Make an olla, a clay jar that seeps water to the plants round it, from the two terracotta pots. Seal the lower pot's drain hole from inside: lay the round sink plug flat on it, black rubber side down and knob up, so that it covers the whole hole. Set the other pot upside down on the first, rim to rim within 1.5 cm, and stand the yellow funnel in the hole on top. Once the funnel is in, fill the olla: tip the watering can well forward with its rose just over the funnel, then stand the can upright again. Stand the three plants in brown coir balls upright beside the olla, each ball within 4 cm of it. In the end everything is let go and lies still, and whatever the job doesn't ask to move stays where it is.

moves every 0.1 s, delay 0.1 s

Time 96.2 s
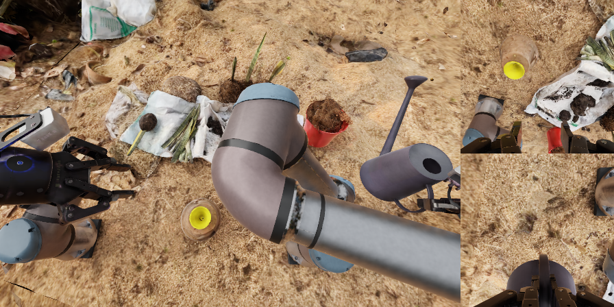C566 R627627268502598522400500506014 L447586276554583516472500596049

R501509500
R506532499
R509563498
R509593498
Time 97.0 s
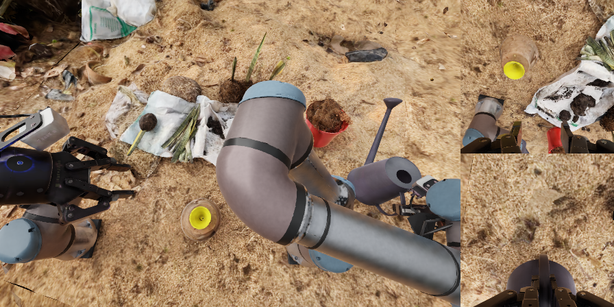C566 R628654268502597522400500506014 L447586276554583516472500596049

R494540503
R496521502
R498509501
R499504500
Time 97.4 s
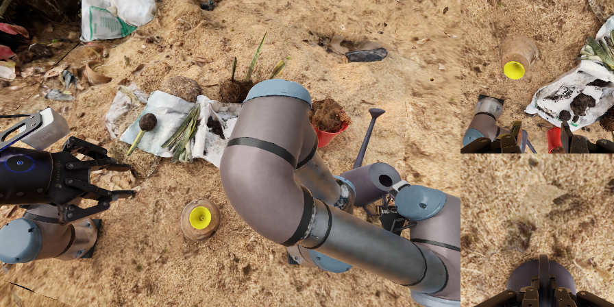C566 R627666268502597522400500506014 L447586276554583516472500596049

hold
hold
hold
hold
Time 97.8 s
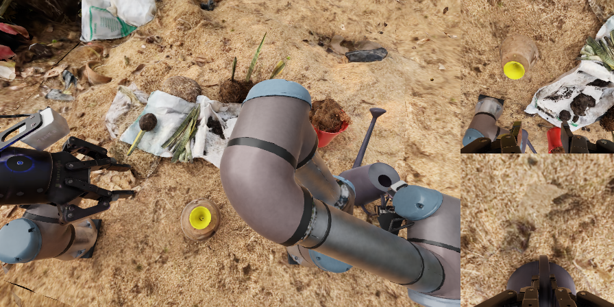C566 R626667269502597522400500506014 L447586276554583516472500596049

R500499500499500500532
R500499500500500500532
R501499500500500500532
R501499500500500500532
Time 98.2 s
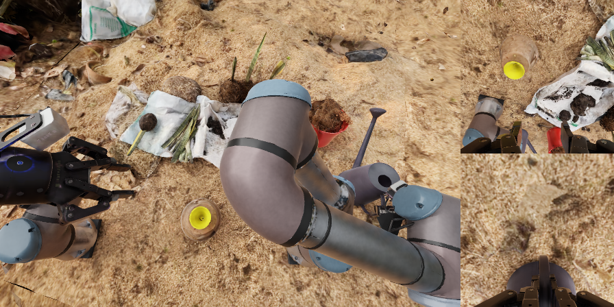C566 R626667268501598522400500506017 L447586276554583516472500596049

R501490498500500500527
R500482496500500500512
R500464494
R499448491
